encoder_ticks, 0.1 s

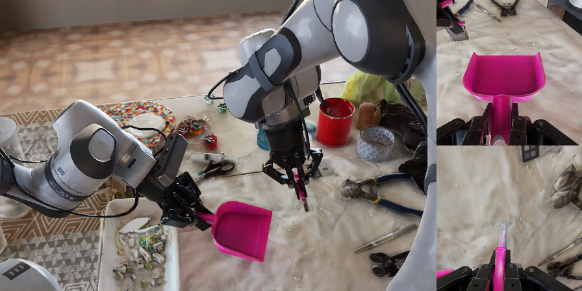R joints 19 20 -7 -123 -9 120 28, 456 -238 68, -33 -25 -91, -13 -94 31, 11. L joints 49 57 -64 -134 9 153 96, 421 -22 56, -26 -69 -68, -93 38 -3, 27. Camera -349 82 887, 76 -13 -63, -17 -99 0
2268,2276,1972,650,1949,3413,2368,11,2602,2702,1316,525,2155,3784,3145,27

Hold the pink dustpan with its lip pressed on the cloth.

2277,2316,1966,676,1927,3423,2394,0,2549,2693,1340,632,2153,3709,3120,0
